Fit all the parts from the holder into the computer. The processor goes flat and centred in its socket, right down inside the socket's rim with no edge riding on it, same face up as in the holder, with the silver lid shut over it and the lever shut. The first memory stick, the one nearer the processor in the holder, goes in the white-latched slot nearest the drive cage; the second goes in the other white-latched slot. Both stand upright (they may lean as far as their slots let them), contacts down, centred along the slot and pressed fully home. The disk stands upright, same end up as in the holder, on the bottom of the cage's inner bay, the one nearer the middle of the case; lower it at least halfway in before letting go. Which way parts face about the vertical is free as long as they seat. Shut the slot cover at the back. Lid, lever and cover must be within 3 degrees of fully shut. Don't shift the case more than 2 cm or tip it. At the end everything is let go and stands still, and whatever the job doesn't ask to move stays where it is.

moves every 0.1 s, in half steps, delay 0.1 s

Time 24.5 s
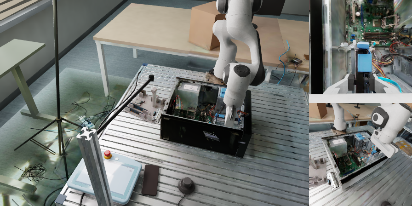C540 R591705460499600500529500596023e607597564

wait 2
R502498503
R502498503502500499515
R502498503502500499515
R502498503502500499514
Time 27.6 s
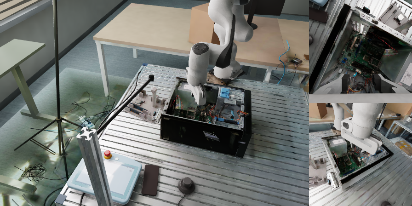C540 R549689484504600505479496598042e597589579

R434494538499478494500
R430492539497476492500
R422492541497474492500
R433494532497478492500
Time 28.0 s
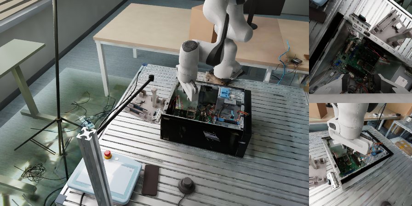C540 R539689491505600507469495595042e595589581

R428496533499478494500
R426500532499476494500
R417502533497474492500
R428504524499478494500
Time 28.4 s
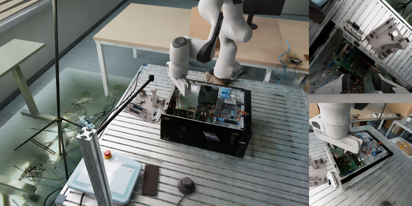C540 R530688498506600508459495591042e592590583

R421508525499478494500
R418508527499476494500
R410508533499474494500
R421508525500478496500
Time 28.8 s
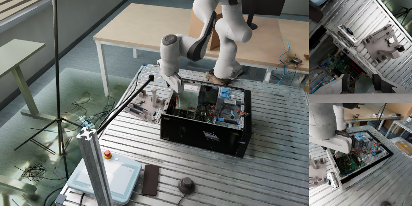C540 R521687502507599508452496588042e589591584

R418508527500478496505
R415508529500474496505
R405508536501472494500
R417508530501476497500
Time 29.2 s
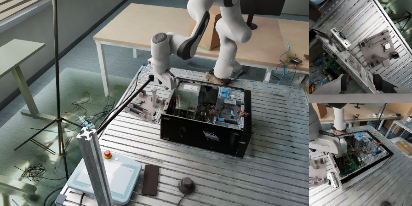C540 R510687509509599509442498582045e584594584

R412510533502476499500
R411510534502474499500
R402508540503472498500
R414508532504476500500
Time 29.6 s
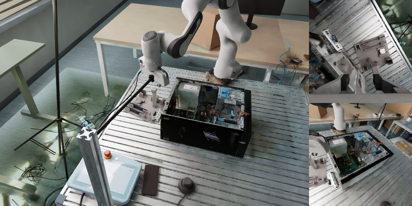C540 R500687514511599509435500576045e579597585

R409510535504476500500
R406512537503472501500
R400514543504470500500
R414512537503474501500
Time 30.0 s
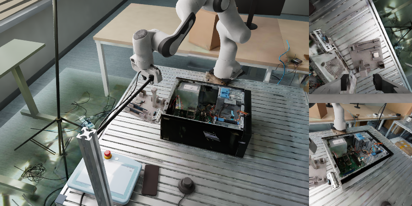C540 R489688520511599511427500568045e574601585

R416526538503474498505
R417540540503472498505
R413550545504468500500
R426544536503474501500
